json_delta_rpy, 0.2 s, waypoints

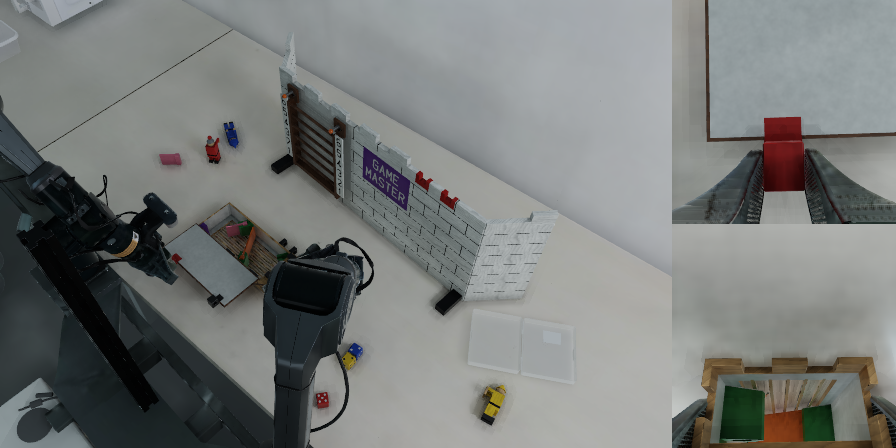R 261 4 31, -3 68 -73, -100 -4 0, 84. L 115 176 55, 38 2 -92, 1 -100 -1, 24. Camera -108 -512 1010, 43 43 -79, 70 -71 -1

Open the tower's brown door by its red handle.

{"right": {"position": {"x": -2.2, "y": -2.0, "z": -1.9}, "rotation": {"roll": -0.5, "pitch": 0.2, "yaw": 0.3}, "grip": 0.43}, "left": {"position": {"x": -0.6, "y": -0.6, "z": 0.4}, "rotation": {"roll": -0.3, "pitch": -0.1, "yaw": 0.1}, "grip": 0.30}}
